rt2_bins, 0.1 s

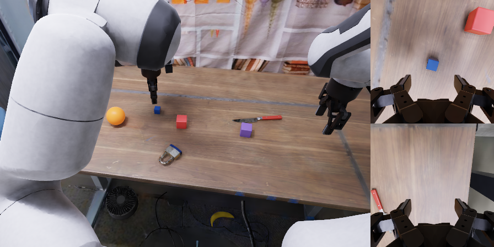R 439 -338 210, 1 0 -100, -100 -1 -1, 72. L 635 235 93, -1 0 -100, -96 -29 0, 72. Camera -117 -2 703, 70 10 -70, 14 -99 0

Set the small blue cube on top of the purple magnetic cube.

0 128 128 128 128 128 128 39 128 129 128 129 128 128 40
